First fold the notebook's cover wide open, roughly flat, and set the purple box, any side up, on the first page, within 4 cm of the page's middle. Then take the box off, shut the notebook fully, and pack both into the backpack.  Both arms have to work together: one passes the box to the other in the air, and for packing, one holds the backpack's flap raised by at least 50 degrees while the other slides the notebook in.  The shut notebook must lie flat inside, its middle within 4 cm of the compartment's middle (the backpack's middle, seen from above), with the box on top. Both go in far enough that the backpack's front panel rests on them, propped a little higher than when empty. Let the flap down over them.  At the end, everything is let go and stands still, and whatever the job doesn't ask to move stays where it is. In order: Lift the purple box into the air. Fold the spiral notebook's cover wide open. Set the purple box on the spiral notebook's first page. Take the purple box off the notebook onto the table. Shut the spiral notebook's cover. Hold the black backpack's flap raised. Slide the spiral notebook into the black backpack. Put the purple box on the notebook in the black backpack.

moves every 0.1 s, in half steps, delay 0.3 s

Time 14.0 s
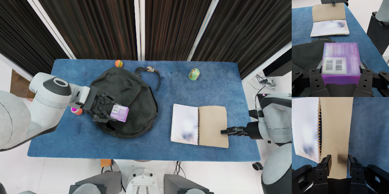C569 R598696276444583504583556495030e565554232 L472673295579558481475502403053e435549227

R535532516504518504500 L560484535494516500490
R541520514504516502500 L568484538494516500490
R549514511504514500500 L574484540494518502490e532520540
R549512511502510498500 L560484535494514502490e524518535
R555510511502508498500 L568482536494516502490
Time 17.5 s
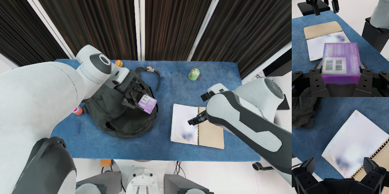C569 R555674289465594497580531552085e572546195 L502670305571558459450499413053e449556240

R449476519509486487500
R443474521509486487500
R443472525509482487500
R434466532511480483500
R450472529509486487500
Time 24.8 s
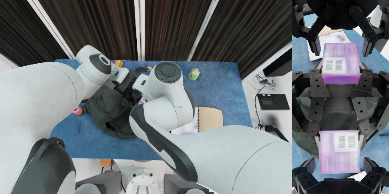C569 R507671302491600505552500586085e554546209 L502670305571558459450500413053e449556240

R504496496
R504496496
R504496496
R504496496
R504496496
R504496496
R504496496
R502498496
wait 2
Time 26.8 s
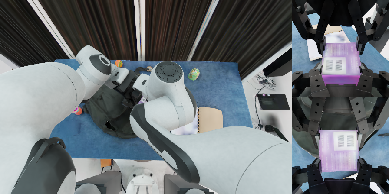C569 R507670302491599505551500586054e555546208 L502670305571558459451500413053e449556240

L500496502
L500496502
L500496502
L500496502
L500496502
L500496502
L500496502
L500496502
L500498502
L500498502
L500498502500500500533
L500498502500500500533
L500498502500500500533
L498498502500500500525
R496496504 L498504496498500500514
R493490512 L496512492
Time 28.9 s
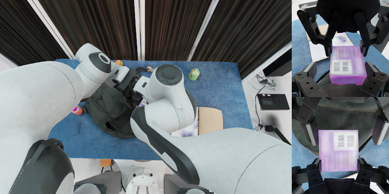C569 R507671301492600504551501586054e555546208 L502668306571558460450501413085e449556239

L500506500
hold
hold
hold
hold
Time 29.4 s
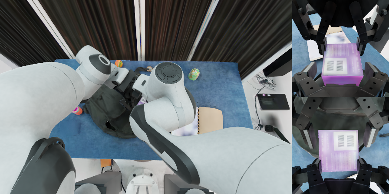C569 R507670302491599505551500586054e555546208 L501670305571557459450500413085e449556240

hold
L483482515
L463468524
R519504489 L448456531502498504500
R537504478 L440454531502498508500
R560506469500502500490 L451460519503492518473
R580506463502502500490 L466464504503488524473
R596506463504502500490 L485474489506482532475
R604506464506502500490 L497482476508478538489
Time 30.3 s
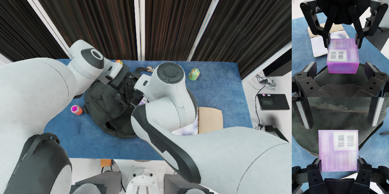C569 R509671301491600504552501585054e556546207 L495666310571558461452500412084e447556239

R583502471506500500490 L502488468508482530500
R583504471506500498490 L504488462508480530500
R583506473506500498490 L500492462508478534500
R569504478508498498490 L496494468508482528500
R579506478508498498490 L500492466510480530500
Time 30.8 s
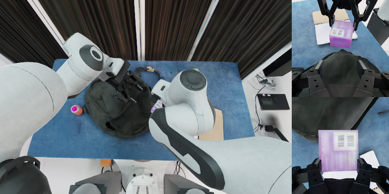C569 R524674297491600503557503582054e561546203 L493663312563571470462495408058e444552232

R585508475508500498490 L500492466510480531500
R571506478506498498490 L498492470510482528500
R577508476506498498490 L502490468510480530500
R583510473506498498490 L500490468510478531500
R567506478508498498490 L498492472509482526500
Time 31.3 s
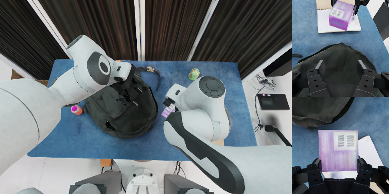C569 R537677293491600503560503580054e565546199 L492664309551583479474492404058e440548223

R565516478508498498490 L502490472512480527500
R559524481508498498490 L500492472512478531500
R549538483506498498490 L500492470514474537500
R543552486506496496490 L504490468514474539500
R535560490504496496490 L504488470514474537500
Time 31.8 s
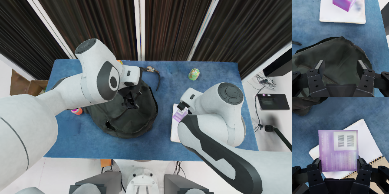C569 R549680290491599504563503577054e567546197 L492664306537592487488491401058e437547217

R530562494502496496490 L503488474514478531500
R522558497 L497490478513480525500
R512542501 L493492486513486517500
R506534502 L491492490511492509500
R504528504 L492492492508496504500
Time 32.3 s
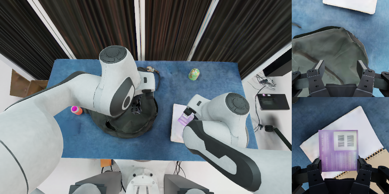C569 R556687288491599506565501576054e567546200 L494664303514599495505495400058e436546212

R504524504 L492490492508498502500
R506524504 L492490492508500500500
R506526504502496498490 L494490492508500500500
R506526504 L495490490506500500500
R506524504 L498492492
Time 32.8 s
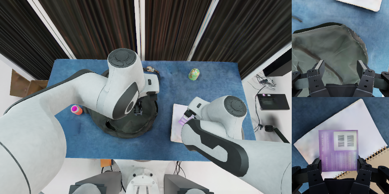C569 R558693287491599505565502576054e564546207 L493664302508600498509497400058e436546211

R504518504 L498494496
R504512504
R502508506
R500506506 L500504504
R500504506 L502504504
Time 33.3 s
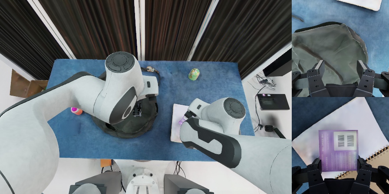C569 R559696287491599505565502576054e563547211 L493663301508600501509500400058e435546209

R500504506 L502504504
R500506506 L502504504
R500504504 L502504504
R502504502 L502504504
L502504504
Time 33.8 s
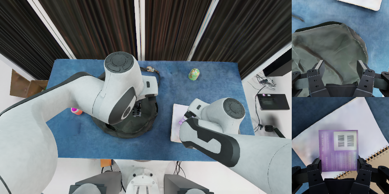C569 R559696287491599506564501577054e562547211 L492662301509600501509500400058e434546208

L502504504
L502504504
L502504504
L502502504
L502500504
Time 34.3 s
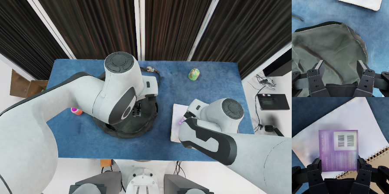C569 R559697287492600506563500578054e562547212 L492663301508600501509500400058e434546208

L502498504
L502496504
L502498502
hold
hold
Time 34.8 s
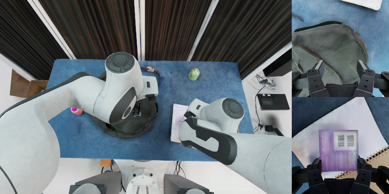C569 R559697288492599506563500577054e562547212 L493663301508600501509500400058e435546209

hold
R500508498
R500516498
R500522500
R502524502
R504522504
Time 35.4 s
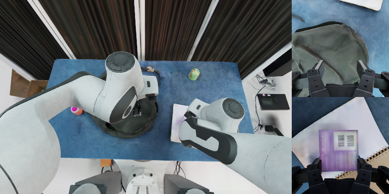C569 R559697288491599506564501577054e561547213 L493663301508600501509500400058e435546209

R504518506
R504514506
R502512506
R502510506
R500508506
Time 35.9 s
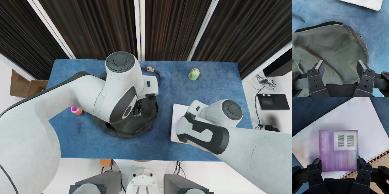C569 R559700287491599505563502577054e559548216 L493663301508600501509500400058e435546209

R500508506502500496531
R500506506502500496531
R498504506502500496531
R498504504502500498522
R498504504502500498511
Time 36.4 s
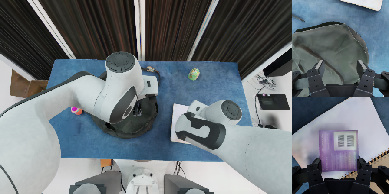C569 R559701287491599505564502577058e557548218 L493663301508600501509500400058e435546209

R498504502
R500504500
hold
hold
hold
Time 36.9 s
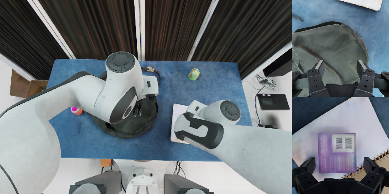C569 R559702288492599506563500577085e556549218 L493663301508600501509500400058e435546209

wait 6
R498494502
R496490502498502498500
R488474509496502494500
R479458513491502490500
R473442516489502491500
R473430516489502491500
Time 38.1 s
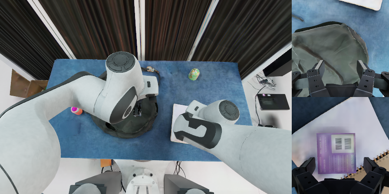C569 R559702288493600506563500577085e556549219 L493663301508600501509500400058e435546209

R484442509492502494500
R494458500
R504478494
R509490487
R511492487
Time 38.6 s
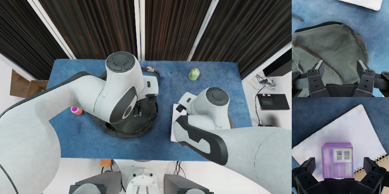C569 R554695292499600501564500577085e559547215 L493663301508600501509500400058e435546209

R511492487
R507492490
R504492492
R500492494
R498496494
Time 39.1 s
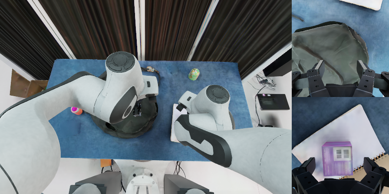C569 R554693292500600499565501576085e560547213 L493663301508600501509500400058e435546209

R496500494
R498502494
R500504496
hold
hold
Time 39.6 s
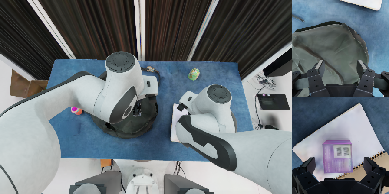C569 R555692291500600499564501576085e562547211 L493663301508600501509500400058e435546209

R500500504
R500500504
R500500504
R500500504
R500500504
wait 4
R500520500
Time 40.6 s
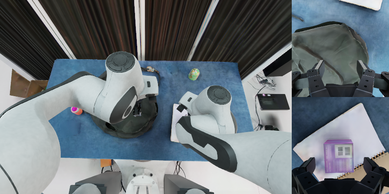C569 R554692291500600499564501577085e562547211 L493663301508600501509500400058e435546209

R502536498
R502554494
R501570490
R500570492
R500562494
R500546498
R498528502
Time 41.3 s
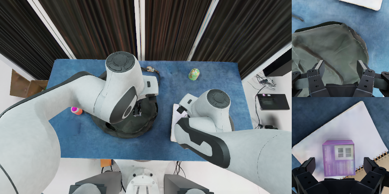C569 R555697290499600501565500576085e559548214 L493663301508600501509500400058e435546209

R498516506
R496510508
R496508508500498502460
R496508508500498502460
R498508508500498500460
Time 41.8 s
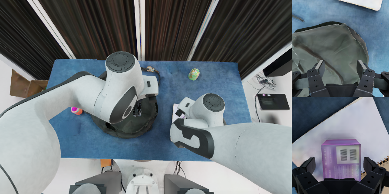C569 R555702289501600500565500576085e555549221 L493663301508600501509500400058e435546209

R500508506500500498460
R502510502498500498460
R502510500498502498460
R502510500498502498460
R502510500
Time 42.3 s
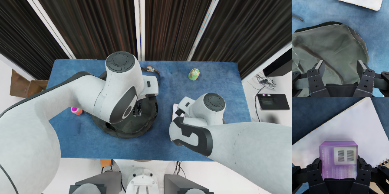C569 R554702290499600500564500577053e554549221 L493663301508600501509500400058e435546209

R502510500
R502510500
R502510500
R502510500
R502510500
R502510500
R502510500
R502510500
R502510500
R502496500
R502482500
R502456502
R500428504
R492428533
R483436557
R482456565500502504490
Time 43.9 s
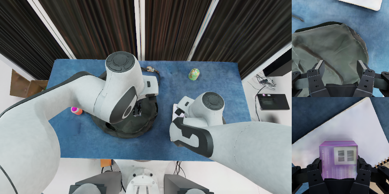C569 R554702290501600500563499577053e554549221 L493663301508600501509500400058e435546209

R482476575
R481492581
R483504589496500498490
R483510597496498496490
R482512601496498496490
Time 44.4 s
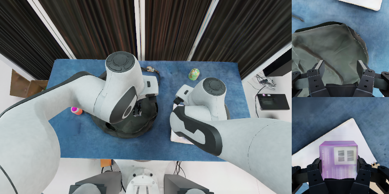C569 R551692301499600501564500577053e556548218 L493663301508600501509500400058e435546209

R482512601496498496490
R482510603
R484506603
R488504601e476542569
R496502574e491532553
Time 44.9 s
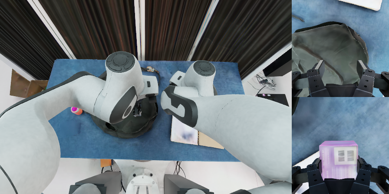C569 R546692318500600502563499578053e547553229 L493663301508600501509500400058e435546209

R502508566
R503512558496502502490
R501512554
R500510544
R504514530
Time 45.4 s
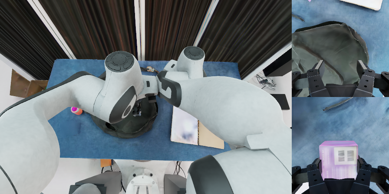C569 R542694332501600501561498579053e542560239 L492663301508600501509500400058e435546209

R507518518
R509518510
R510516507
R513512509
R511512511
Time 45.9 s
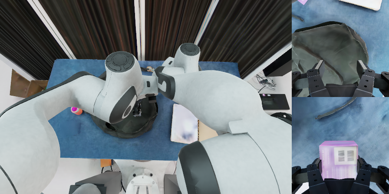C569 R540698338501600500561499579053e539564244 L493663301508600500509500400058e435546209

R511512513
R511510513
R511504513
R511500513
R509494514
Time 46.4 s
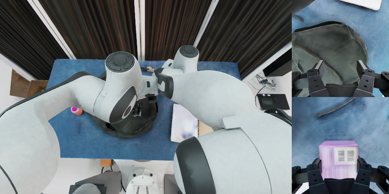C569 R540702337501600499561500579053e539566246 L493663301508600500509499400058e435546209

R509492514
R509492512
R508496508
R506498502 L498500504
L498500504
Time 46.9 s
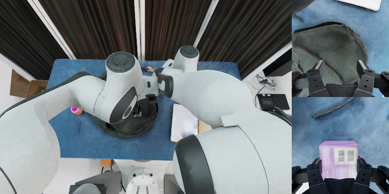C569 R541702338501600500562500579053e539566247 L493663301508600500509500400058e435546209

L496502502
R496500496 L496502502
R498500496
hold
hold
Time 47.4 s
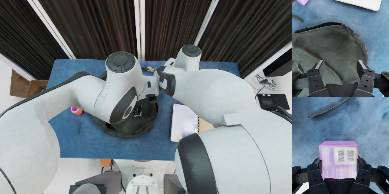C569 R542702339500600500562500578053e540566247 L493663301508600501509500400058e435546209

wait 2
R500508498
R500516500
R500520500
R500520502
R498516506
R498512508
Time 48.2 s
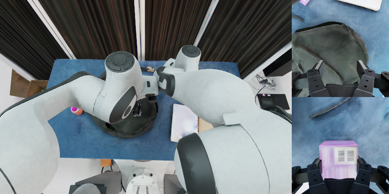C569 R542703339500600499562501578053e539567248 L493663301508600501509500400058e435546209

R499510510
R499510512
R499508512
R499508512
R501508510504498500532
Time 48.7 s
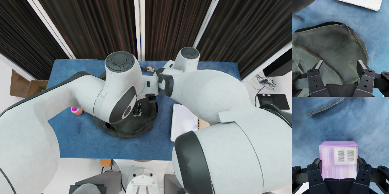C569 R542705338500600498562501578053e539568249 L493663301508600501509500400058e435546209

R501508510504498500532
R500506508502498500532
R500504506500500500524
R500500504500500500512
hold
